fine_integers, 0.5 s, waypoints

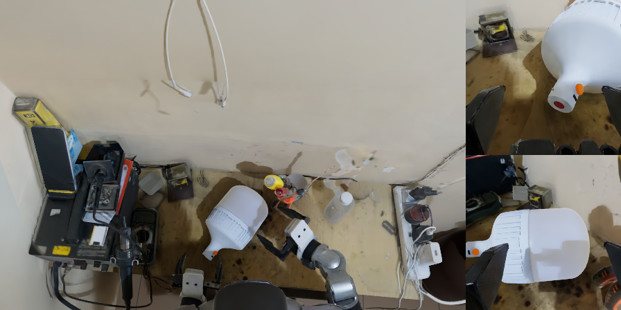R 229 -65 167, 61 72 -33, 76 -65 -2, 81. L 156 107 93, 92 -18 -34, -19 -98 0, 81. Camera 10 32 1117, 39 -1 -92, -1 -100 0
22906,-6496,16683,-20231,-9101,-14290,8140,15573,10710,9341,24781,-2376,17325,8140

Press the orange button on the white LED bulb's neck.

24187,-3311,16229,-20164,-9228,-14339,8140,15204,10044,8900,24932,-2502,16927,8140
